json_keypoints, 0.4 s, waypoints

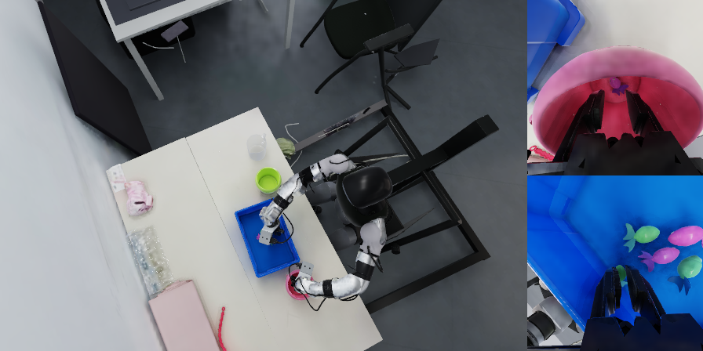R 296 -9 36, -13 42 -90, 71 -59 -38, 17. L 290 218 43, -1 -1 -100, -72 70 1, 29. Camera 412 123 1427, -11 -28 -95, -94 35 0
{"right": {"points": [312.3, -59.1, 143.6, 283.2, 1.7, 42.7, 309.1, -19.9, 28.8]}, "left": {"points": [291.2, 219.0, 163.4, 271.8, 235.3, 43.5, 307.2, 201.0, 43.3]}}

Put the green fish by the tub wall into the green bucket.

{"right": {"points": [311.9, -60.7, 142.1, 285.0, -3.3, 39.2, 305.6, -20.3, 28.3]}, "left": {"points": [290.8, 220.4, 163.4, 271.8, 238.4, 43.7, 307.3, 203.6, 43.2]}}
